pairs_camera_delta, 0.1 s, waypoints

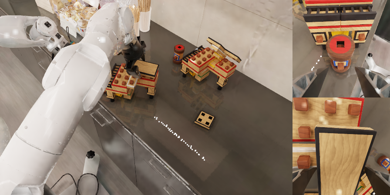R -17 -119 932, 31 46 83, 20 -89 41, 74. L -231 -95 1011, 67 62 41, -32 74 -59, 43. Camera 807, 0 -63 -78

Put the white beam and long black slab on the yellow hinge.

R: position x=+0 y=-2 z=-1 rotation rx=+0.3 ry=+0.2 rz=-0.1 grip=+2 | L: position x=+0 y=+0 z=+0 rotation rx=-0.2 ry=-0.3 rz=-0.2 grip=+1
